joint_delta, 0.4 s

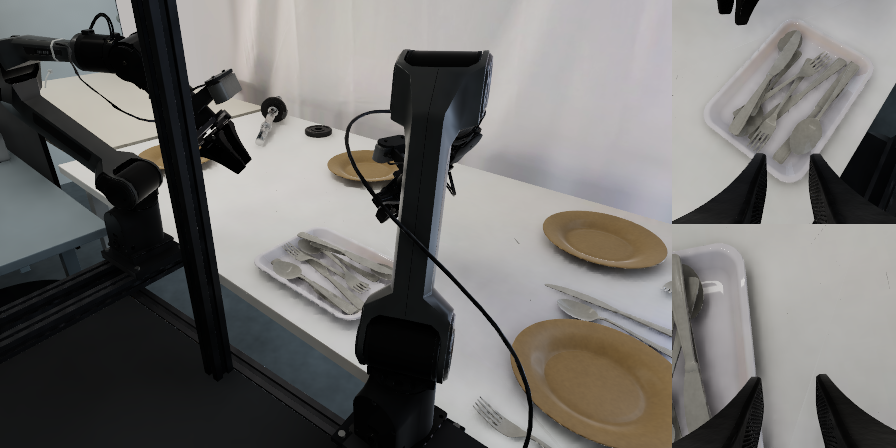R joints 22 114 -73 41 54 -84, 330 -37 92, -1 54 -84, 99 -11 -8, 31. L joints -67 36 -33 7 47 -13, 114 128 219, 39 -56 -74, -82 -57 0, 25. Camera -320 -487 510, 65 58 -49, 67 -74 0

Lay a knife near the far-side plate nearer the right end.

R580441610535493406501 L500500500500500500499
